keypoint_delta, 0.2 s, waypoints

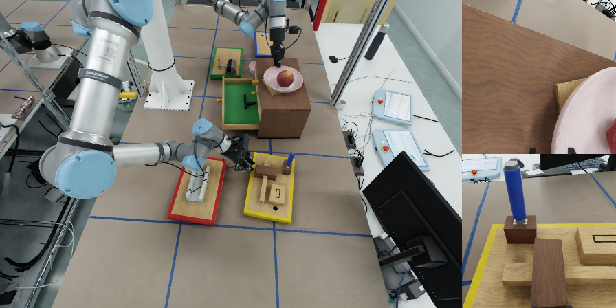R 105 898 563, 68 73 -10, -18 3 -98, 30. L 250 743 1086, 10 90 -43, 20 -44 -88, 35. Camera 1006, 1 82 57, 100 -1 0

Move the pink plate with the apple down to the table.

R501500500499499496500499505 L499505495501498497498502504
